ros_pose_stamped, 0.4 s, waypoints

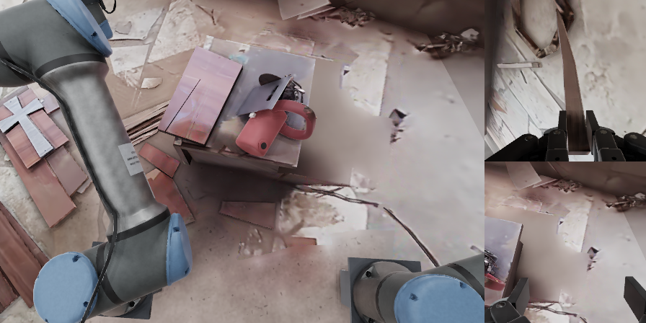R 373 -358 639, 50 2 -86, 3 -100 -1, 87. L 847 680 161, 41 64 -65, -66 -30 -70, 20. Camera 74 -4 959, 29 5 -96, 6 -100 -4
right_pose: {position: {x: 0.3727, y: -0.3584, z: 0.6393}, orientation: {x: -0.965, y: -0.014, z: -0.261, w: 0.007}}
right_gripper: {position: 0.0870}
left_pose: {position: {x: 0.8474, y: 0.6800, z: 0.1612}, orientation: {x: -0.804, y: 0.426, z: -0.035, w: 0.414}}
left_gripper: {position: 0.0199}

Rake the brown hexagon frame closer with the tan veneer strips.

right_gripper: {position: 0.0876}
left_pose: {position: {x: 0.7711, y: 0.6336, z: 0.1743}, orientation: {x: -0.806, y: 0.440, z: -0.007, w: 0.397}}
left_gripper: {position: 0.0001}
